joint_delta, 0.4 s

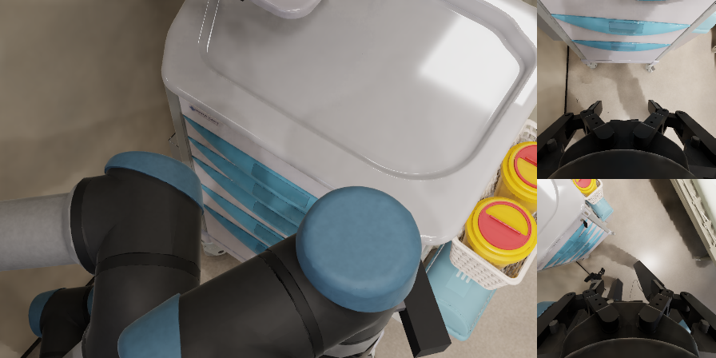R joints -205 -116 116 -88 -90 17, 328 -254 308, -2 1 -100, -66 -75 1, 85. L joints -233 -12 130 -225 -79 -52, 382 40 -287, 33 -12 -94, -2 -99 11, 85. Camera 174 -299 973, 38 27 -88, 58 -81 0

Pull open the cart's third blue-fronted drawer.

L506535435464519486500
